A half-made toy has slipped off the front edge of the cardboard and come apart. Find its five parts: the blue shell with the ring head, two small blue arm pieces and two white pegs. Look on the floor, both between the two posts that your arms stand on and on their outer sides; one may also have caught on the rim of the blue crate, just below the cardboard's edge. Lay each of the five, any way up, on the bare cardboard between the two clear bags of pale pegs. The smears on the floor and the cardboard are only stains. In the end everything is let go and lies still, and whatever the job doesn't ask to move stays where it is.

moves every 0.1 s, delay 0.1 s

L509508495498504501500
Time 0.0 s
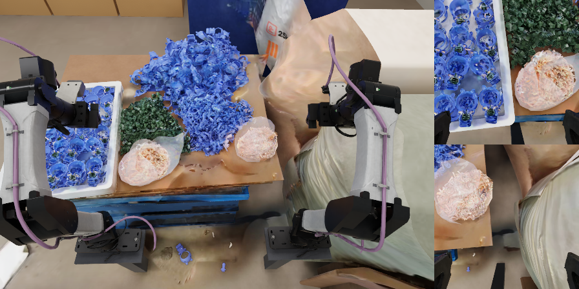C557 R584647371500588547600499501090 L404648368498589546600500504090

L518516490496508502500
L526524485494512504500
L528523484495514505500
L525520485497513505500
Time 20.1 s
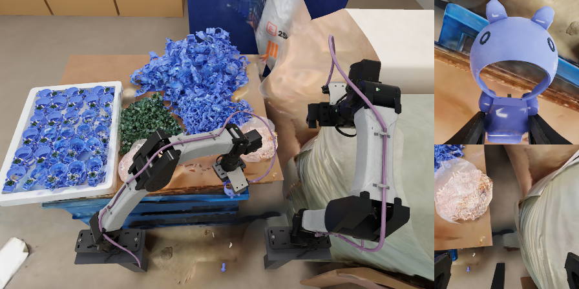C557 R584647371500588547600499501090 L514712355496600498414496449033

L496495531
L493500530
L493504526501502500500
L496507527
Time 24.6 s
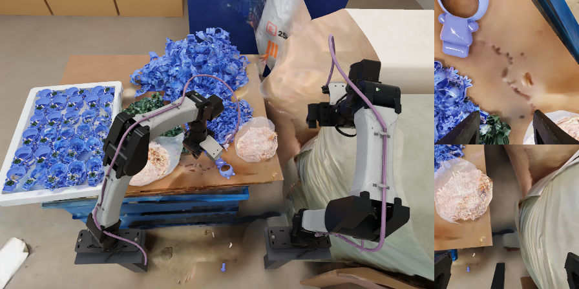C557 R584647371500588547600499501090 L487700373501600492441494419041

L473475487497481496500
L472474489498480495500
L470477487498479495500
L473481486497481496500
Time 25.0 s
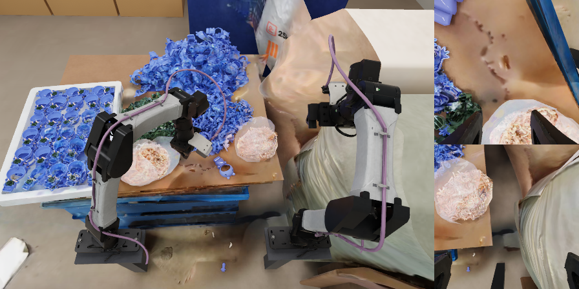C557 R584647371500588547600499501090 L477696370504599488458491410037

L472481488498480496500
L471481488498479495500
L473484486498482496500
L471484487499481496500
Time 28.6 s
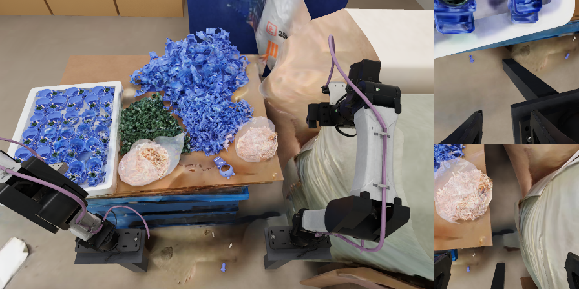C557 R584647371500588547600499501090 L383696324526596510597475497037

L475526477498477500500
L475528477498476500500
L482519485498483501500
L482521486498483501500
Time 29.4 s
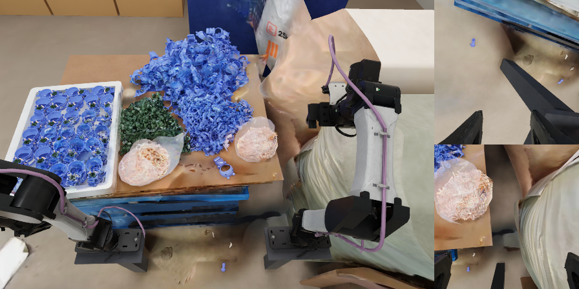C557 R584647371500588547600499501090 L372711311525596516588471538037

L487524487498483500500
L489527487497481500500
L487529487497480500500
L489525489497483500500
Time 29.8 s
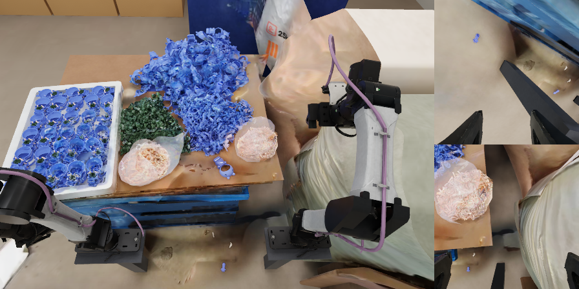C557 R584647371500588547600499501090 L369720306524595518579470553037

L489529487497481499500
L488532488496479500500
L491527490497482499500
L493530491496481499500
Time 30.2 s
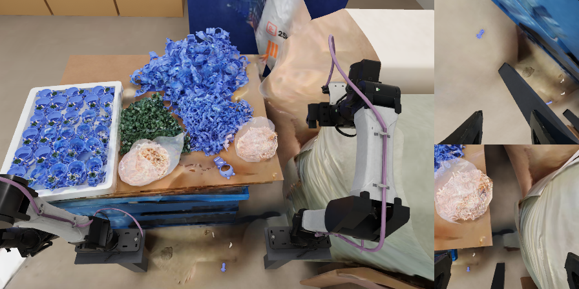C557 R584647371500588547600499501090 L367730302523595520567469568037

L490533491496479500500
L492527492496482500500
L493531492496480499500
L491534493495478499500
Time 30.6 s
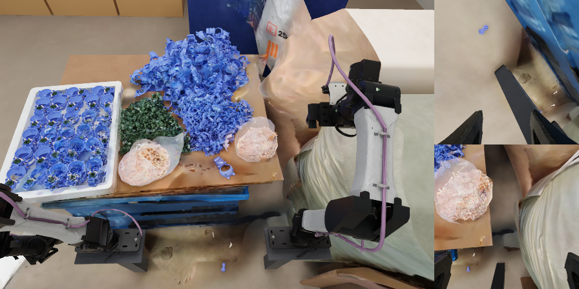C557 R584647371500588547600499501090 L366740300523595521553470579037

L493528495496482499500
L494531496495480499500
L490533496494478500500
L493528496495481499500
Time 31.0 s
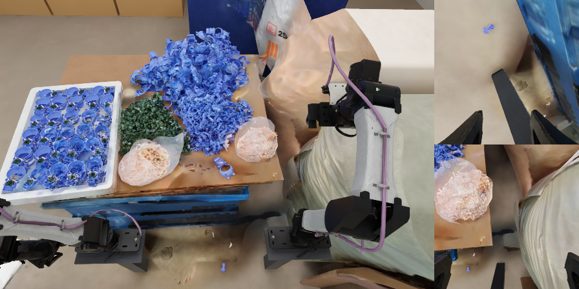C557 R584647371500588547600499501090 L366750299522595522537471588037

L494532497494479498500
L490534497493477499500
L489528498494481500500
L490531500494480500500
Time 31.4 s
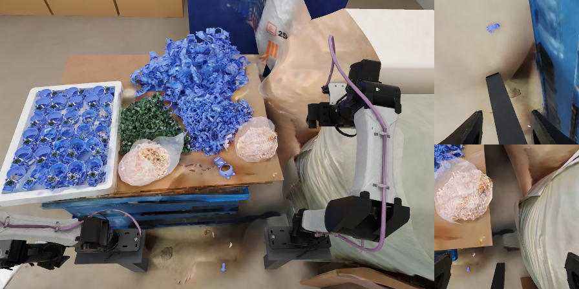C557 R584647371500588547600499501090 L367760298523595521518474595037

L488533501493478500500
L489529501494482501500
L492532503494481500500
L491534505493479500500
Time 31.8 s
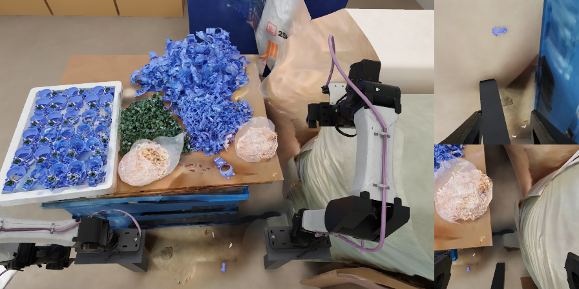C557 R584647371500588547600499501090 L367770299521596521500479598037

L491530504494482500500
L494532506493480499500
L494534506493478500500
L494531506494481500500
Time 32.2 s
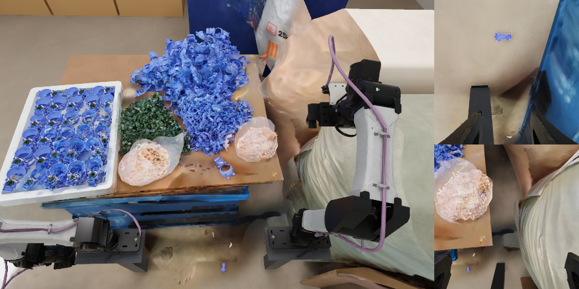C557 R584647371500588547600499501090 L366780300520596519483484597037

L498534507494480499500
L498535508493479499500
L497533508493481500500
L501534509493480500500
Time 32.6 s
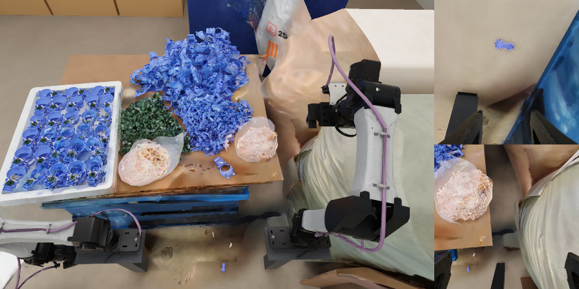C557 R584647371500588547600499501090 L367792303518597518466489593037

L501535509493479500500
L503535508494479500500
L504531507495482500500
L502525505495484501500
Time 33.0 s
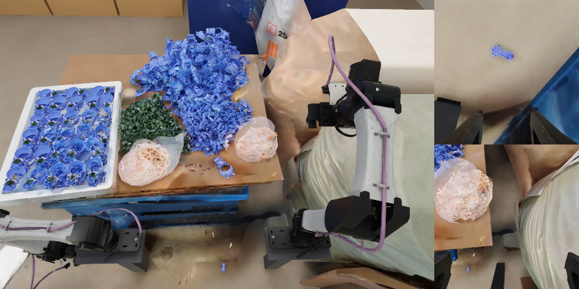C557 R584647371500588547600499501090 L369803306517597516450494586037

L500521505496487501500
L500517504496489501500
L500514503496491500500
L500511502497492500500
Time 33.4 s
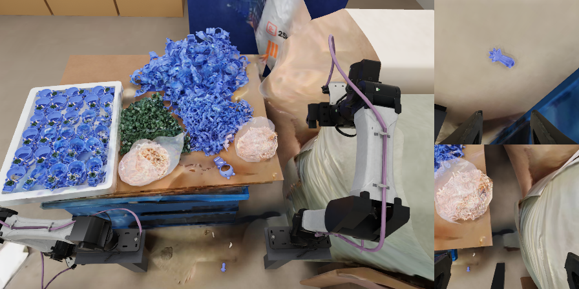C557 R584647371500588547600499501090 L370810308515598516441496580037

L501510502497494500500
L503510501497494500500
L504510502497495499500
L504510501497495499500
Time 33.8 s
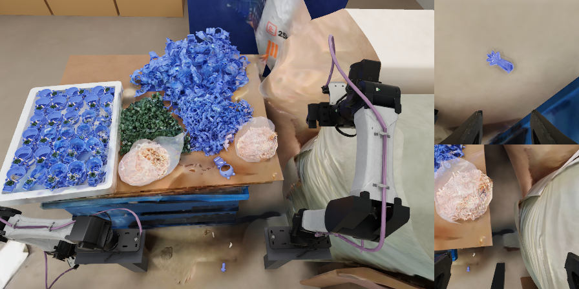C557 R584647371500588547600499501090 L370813309514598516436497577037

L502506500497496500500
L501503499498497500500
L501502499
L502502499
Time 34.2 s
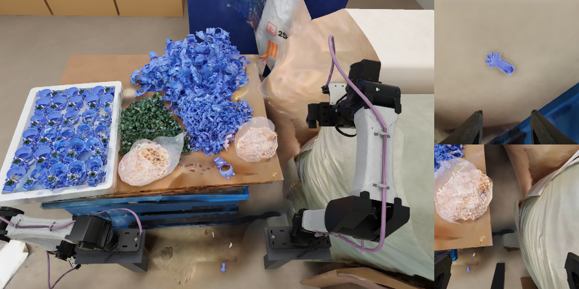C557 R584647371500588547600499501090 L371814309513598515434497575037

L502501499
L502501499
L502501499
L502501499
L503501499
L503501499
L502501500
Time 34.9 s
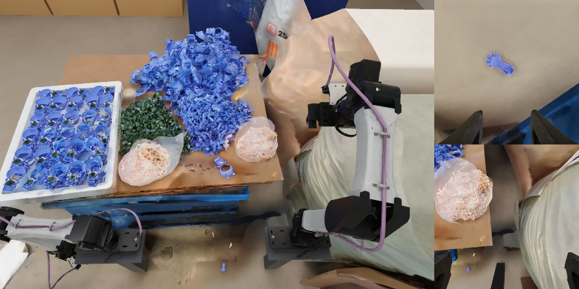C557 R584647371500588547600499501090 L370815309513598515434497575037

L502501500
L502501500
L504508501498499499500
L506514502498497499500
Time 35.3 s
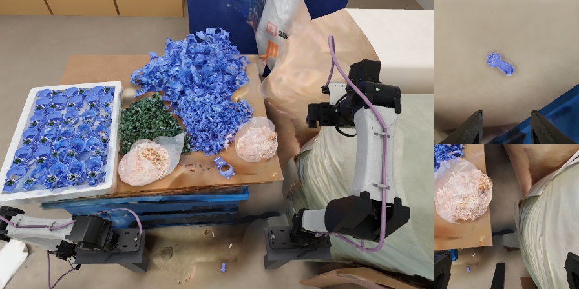C557 R584647371500588547600499501090 L371815309513598515433498574037

L507516503498497499500
L507514502499496499500
L503510501499496500500
L500509501499497501500
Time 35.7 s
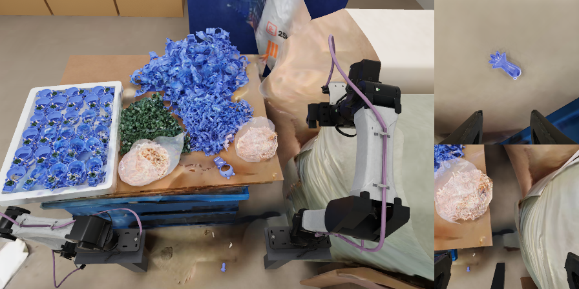C557 R584647371500588547600499501090 L373820310514598514431500573037

L499508502499497501500
L500509502
L501509502499497500500
L501506501
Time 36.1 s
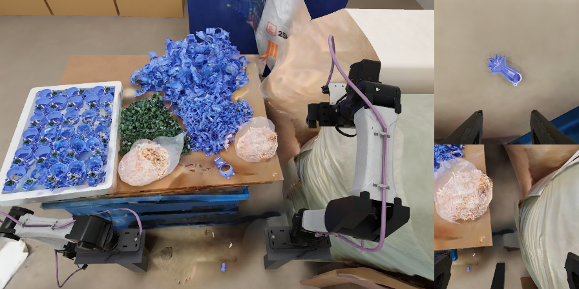C557 R584647371500588547600499501090 L374822310513598514430500571037

L501503501
hold
hold
hold
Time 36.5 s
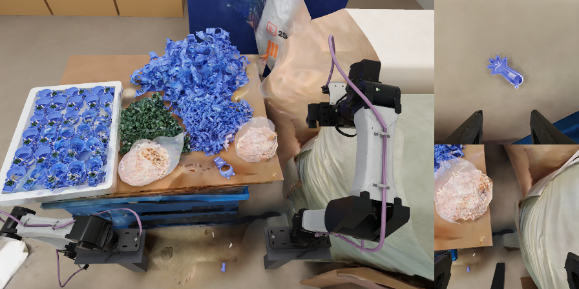C557 R584647371501588547600499501090 L374823311513598514428500570037

hold
L496502499500503501500
L492503499500505501500
L490504499500507500500
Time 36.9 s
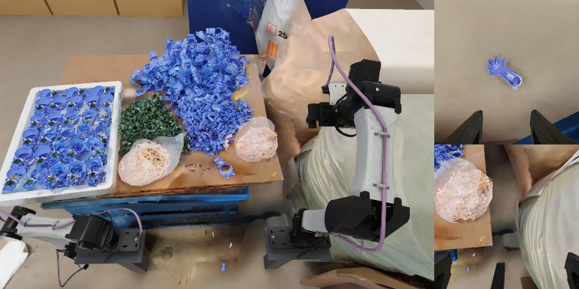C557 R584647371501588547600499501090 L373824311513598513429500570037

L491504498500509499500
L498507498499507498500
L507510498499505497500
L511508498499504496500
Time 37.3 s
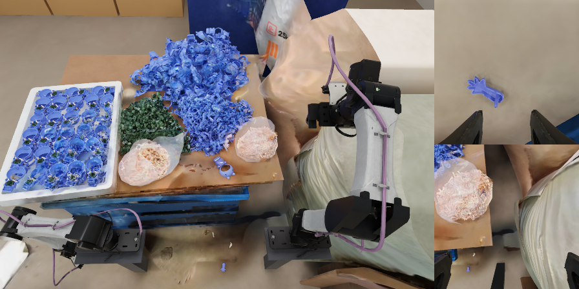C557 R584647371501588547600499501090 L368826311510599513432498574037

L512507498500503496500
L508506499500503497500
L504507500
L505508500
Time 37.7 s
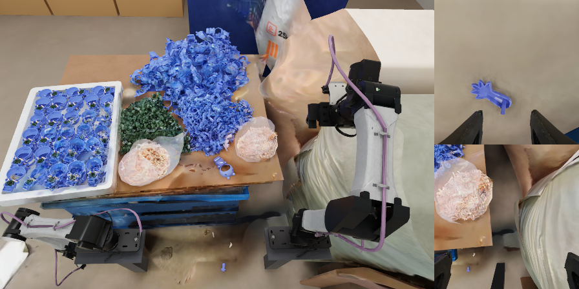C557 R584647371501588547600499501090 L370829311512598512433499574037

L506508500
L507506501
L506503500
L505501500
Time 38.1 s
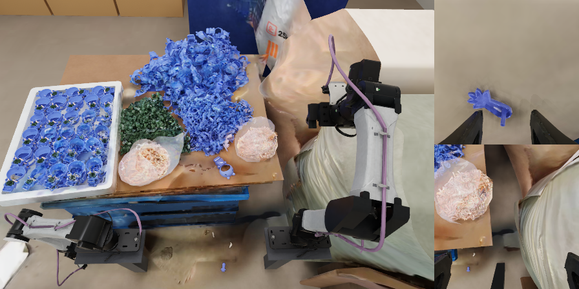C557 R584647371501588547600499501090 L370831311513598512434499575037

L503500500
L503500500
L504499500
L505499500
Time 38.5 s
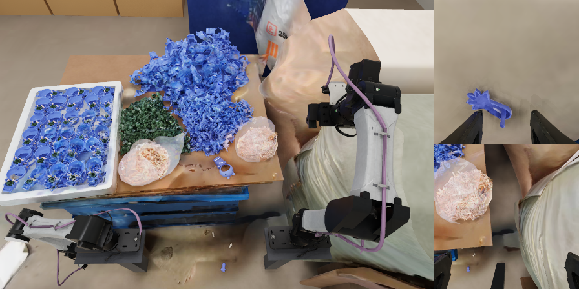C557 R584647371501588547600499501090 L370832311513598512434499575037

L505499499
L505499499
L505499499
L505499499
L505499499
L505499499
L504500500
L503500500
hold
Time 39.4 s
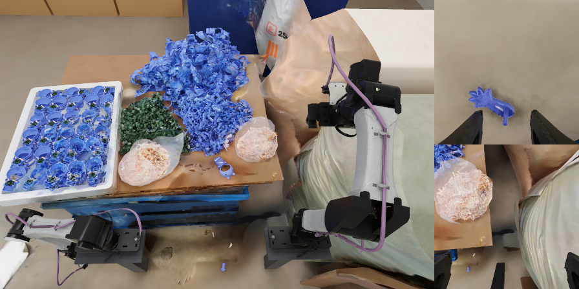C557 R584647371501588547600499501090 L371832311514598512435500576037

L501500500500500500495
L501500500500500500495
L501500500500500500494
L501500500500500500494
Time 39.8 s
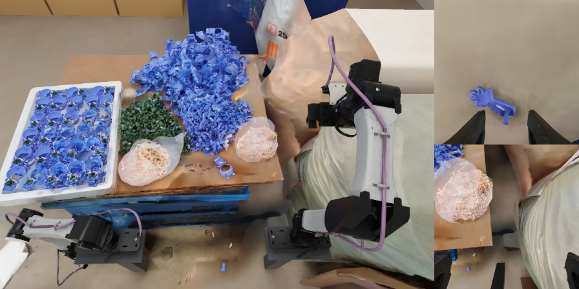C557 R584647371501588547600499501090 L371832311514598512435500576032

L501500500500500500494
L500500500500500500494
L500500500500500500494
L499500500500500500494
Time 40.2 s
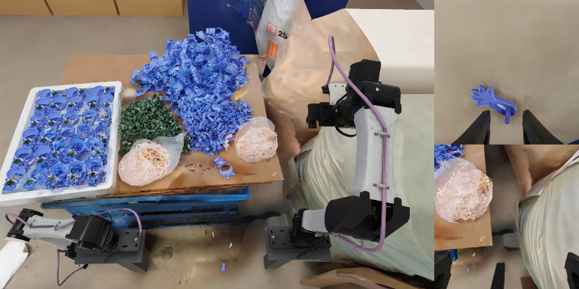C557 R584647371501588547600499501090 L371831311514598512435500576024

L500500500500500500494
L500500500500500500494
L499500500500500500494
L499500500500500500494
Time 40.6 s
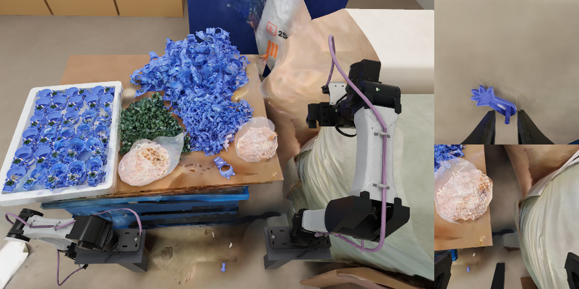C557 R584647371501588547600499501090 L371831311514598512435500576016

L499500500500500500494
L499500500500500500495
L499500500500500500495
L499500500500500500495
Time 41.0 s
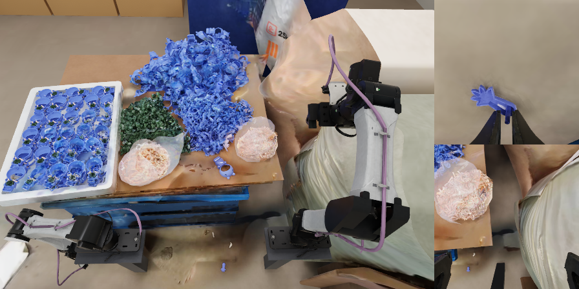C557 R584647371501588547600499501090 L371831311514598512435500576007

L499500500500500501495
hold
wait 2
L499500500500500501507
hold
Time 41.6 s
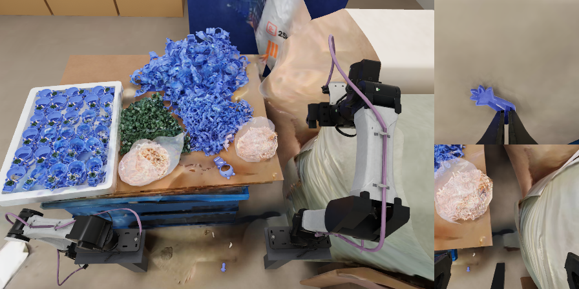C557 R584647371501588547600499501090 L371831311514598512435501576003

hold
hold
hold
hold
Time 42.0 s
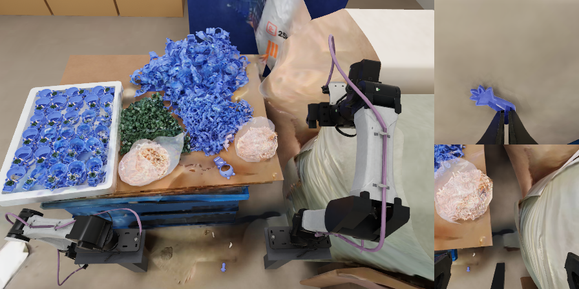C557 R584647371501588547600499501090 L371831311514598512435500576003

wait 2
L498486497
L495472495501501499500
L489452490501504500500
L473439488502506503500
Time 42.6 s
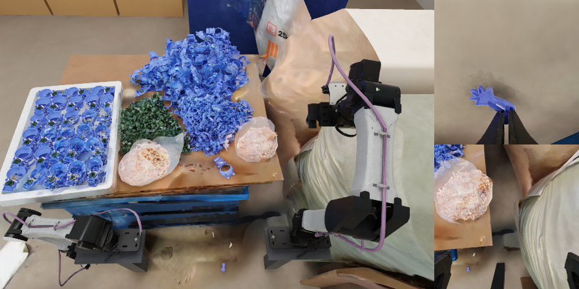C557 R584647371501588547600499501090 L376827310518598511436503576003

L466430486503509505500
L470428484504512505500
L481428484504514503500
L490428485504515501500
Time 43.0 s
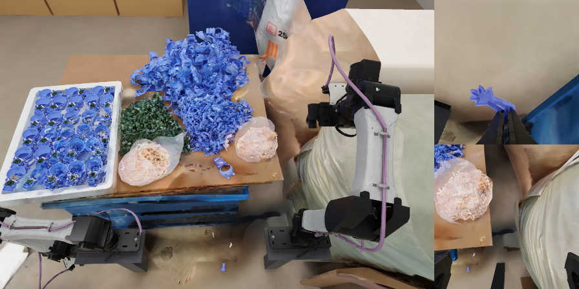C557 R584647371501588547600499501090 L369805305515598513441499581003

L494428488503516501500
L495427489503517501500
L494426493502517501500
L495425495502517501500
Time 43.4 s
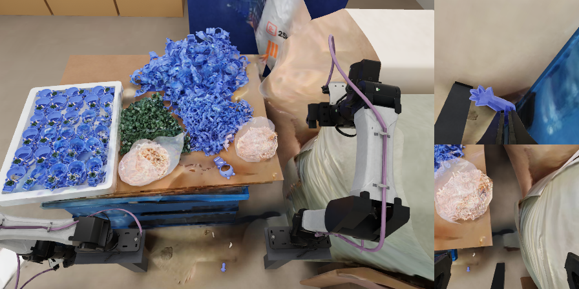C557 R584647371501588547600499501090 L367782301515598513453495588003

L497425500501517500500
L500425504501517500500
L506426510500517498500
L508426515500517498500
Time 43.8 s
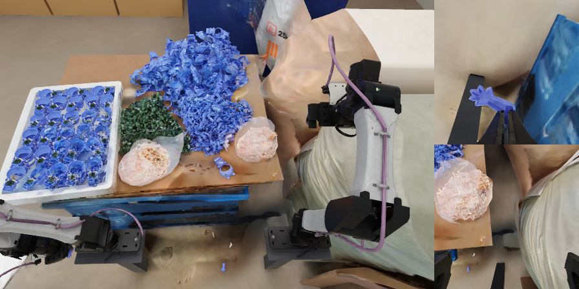C557 R584647371501588547600499501090 L364758301513599512468493594003

L515427520499517497500
L521428522499516496500
L530431525498515495500
L534433526498514495500
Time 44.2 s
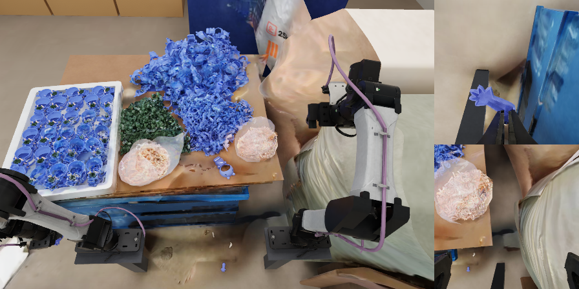C557 R584647371501588547600499501090 L365736308510599508487493599003

L539436528497513496500
L540438529496512497500
L544441529496511497500
L547444528496510498500
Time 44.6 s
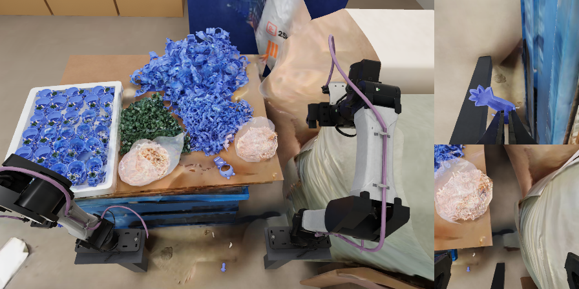C557 R584647371501588547600499501090 L375717319512599504508495600003

L546454522496507498500
L543463518496504498500
L539469514496502498500
L526476510497499499500
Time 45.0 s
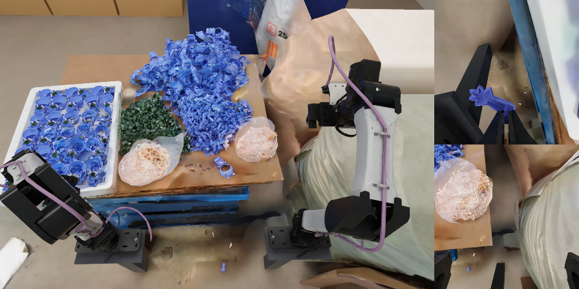C557 R584647371501588547600499501090 L390705327513599498524499597003

L526477511498500501500
L528477513499501502500
L534476517500504502500
L535476517500503502500
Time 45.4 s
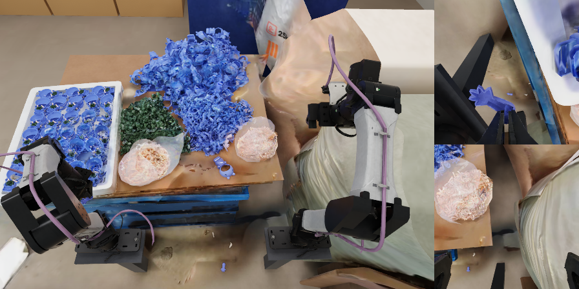C557 R584647371501588547600499501090 L400700331513599493532503595003

L537478515500502502500
L536480514500501501500
L537482513500500501500
L538482513500500501500
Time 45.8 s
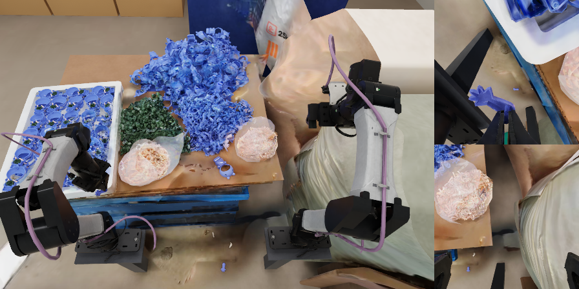C557 R584647371501588547600499501090 L412696336510599490543505590003

L541484513500501501500
L542486512499500500500
L543487511500500500500
L543487511500500500500
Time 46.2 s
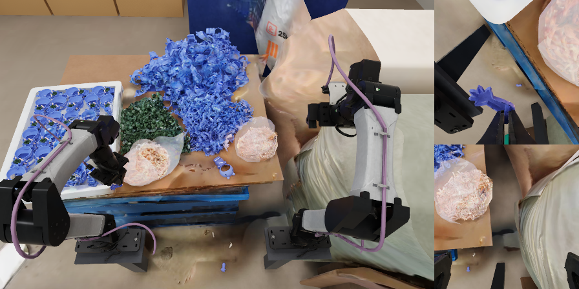C557 R584647371501588547600499501090 L425693339506599487551508585003

L533488509
L533490509501498499500
L536491509501499498500
L544491510501501498500
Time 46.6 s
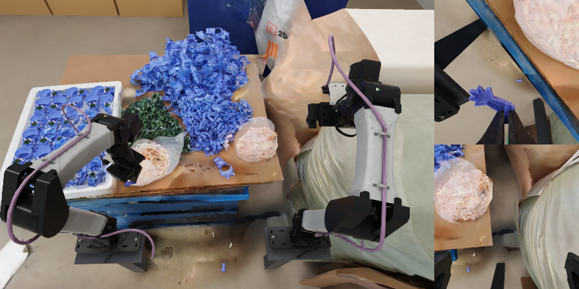C557 R584647371501588547600499501090 L437692341504599485556510582003

L536491510502500498500
L536492511502499497500
L539494512502500497500
L545495514502501497500
